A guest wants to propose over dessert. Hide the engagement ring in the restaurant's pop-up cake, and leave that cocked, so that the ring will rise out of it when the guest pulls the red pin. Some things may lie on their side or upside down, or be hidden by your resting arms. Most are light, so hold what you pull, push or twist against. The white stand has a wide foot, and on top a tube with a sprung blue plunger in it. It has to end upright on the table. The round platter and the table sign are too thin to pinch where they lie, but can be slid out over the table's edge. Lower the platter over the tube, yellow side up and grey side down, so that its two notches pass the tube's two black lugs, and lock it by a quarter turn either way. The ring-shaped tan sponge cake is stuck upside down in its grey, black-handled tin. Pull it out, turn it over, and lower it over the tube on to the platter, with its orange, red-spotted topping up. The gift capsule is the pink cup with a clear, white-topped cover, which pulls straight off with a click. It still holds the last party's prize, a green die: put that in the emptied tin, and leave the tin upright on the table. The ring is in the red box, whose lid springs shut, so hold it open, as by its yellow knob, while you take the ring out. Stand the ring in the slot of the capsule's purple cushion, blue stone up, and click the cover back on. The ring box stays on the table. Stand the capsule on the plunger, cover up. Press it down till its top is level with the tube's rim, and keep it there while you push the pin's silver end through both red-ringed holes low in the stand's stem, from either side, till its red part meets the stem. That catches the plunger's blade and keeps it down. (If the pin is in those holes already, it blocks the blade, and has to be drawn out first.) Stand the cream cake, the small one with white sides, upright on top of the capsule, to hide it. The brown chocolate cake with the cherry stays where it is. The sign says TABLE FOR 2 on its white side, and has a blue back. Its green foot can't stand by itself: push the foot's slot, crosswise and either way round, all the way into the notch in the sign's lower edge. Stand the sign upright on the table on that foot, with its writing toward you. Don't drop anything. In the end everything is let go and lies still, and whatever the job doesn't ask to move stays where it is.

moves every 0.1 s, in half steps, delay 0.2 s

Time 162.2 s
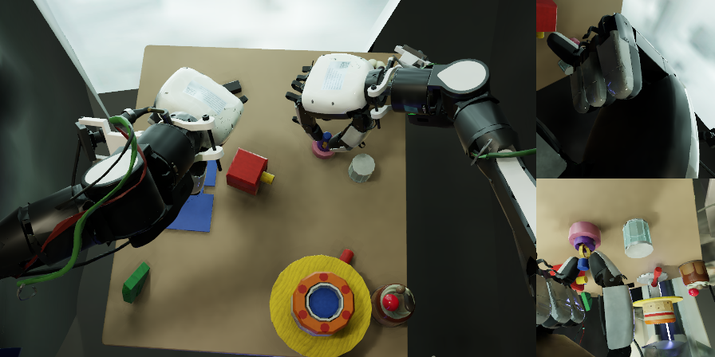C572 R528705335464569437586497448010 L484675315534590472537514592026

R499512501
R499510501
R500508500
R499508499
R500508497
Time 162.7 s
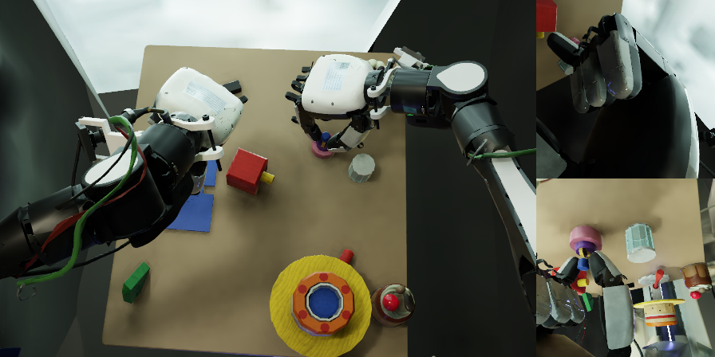C572 R527706335463568437586499448010 L484675315534590472537514592026

R501508499
R501508499
R501508499
R500500500500500500494
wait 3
R500500500500500500524
R500500500500500500524
R500500500500500500516
R497494500500500503512
R499492501500500503508
